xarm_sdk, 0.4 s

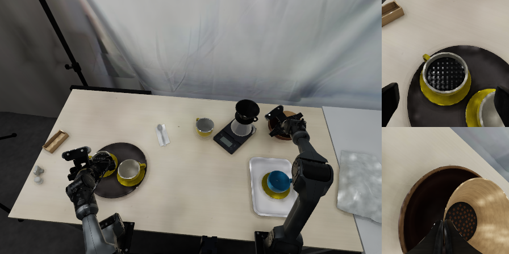R 523 -379 120, 60 -10 -80, 46 -76 45, 2. L 218 406 189, 67 31 -68, 42 -91 0, 99. Camera -137 15 1023, 56 3 -83, 8 -100 2
right.set_servo_cartesian([523.1, -379.4, 119.9, 150.6, -24.0, 44.2])
right.set_gripper_position(18)
left.set_servo_cartesian([217.9, 406.1, 188.7, 179.7, -47.1, 25.1])
left.set_gripper_position(843)

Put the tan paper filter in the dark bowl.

right.set_servo_cartesian([525.6, -380.7, 97.2, 149.5, -24.3, 44.7])
right.set_gripper_position(1)
left.set_servo_cartesian([218.0, 406.2, 188.8, 179.8, -47.1, 25.1])
left.set_gripper_position(850)
